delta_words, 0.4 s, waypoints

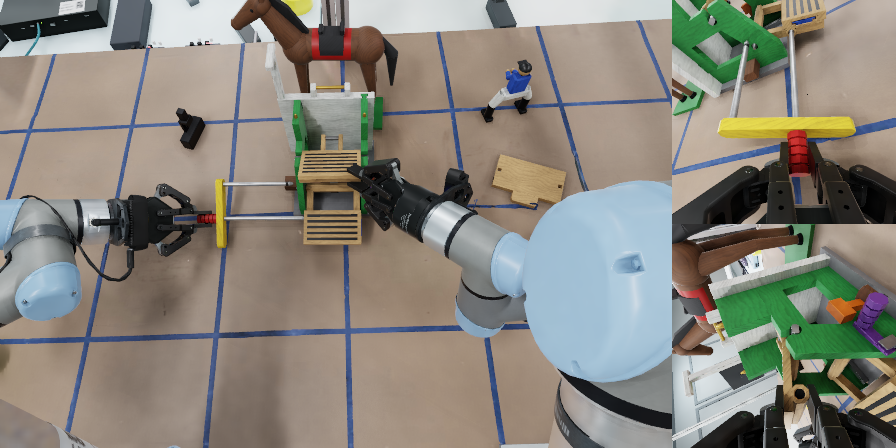R 0 648 374, -69 31 65, 0 90 -43, 23. L -295 747 347, 72 63 30, -2 45 -89, 20. Camera 791, -5 91 40, 100 5 0

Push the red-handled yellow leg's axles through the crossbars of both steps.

R up 6 away 3 tipnear 6 close 23 L left 1 up 22 near 2 tipaway 17 close 20
